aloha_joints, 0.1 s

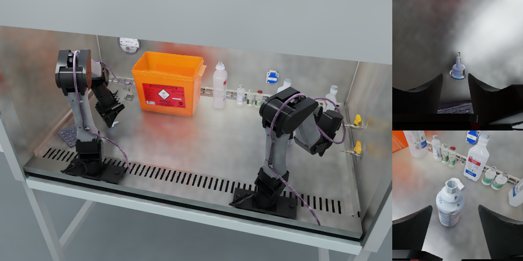R joints -41 83 23 41 -69 -26, 321 -385 119, 86 49 -12, 50 -85 12, 87. L joints 16 93 53 -43 13 60, 263 379 26, 18 -18 -97, -69 -72 1, 47. Camera -741 -257 907, 75 18 -64, 24 -97 0
[0.288, 1.619, 0.929, -0.758, 0.230, 1.040, 0.54, -0.712, 1.454, 0.406, 0.707, -1.212, -0.445, 1.00]

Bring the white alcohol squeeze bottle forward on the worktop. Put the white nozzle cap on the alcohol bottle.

[0.263, 1.635, 0.914, -0.726, 0.225, 1.011, 0.55, -0.645, 1.641, 0.357, 1.019, -1.148, -0.234, 1.00]
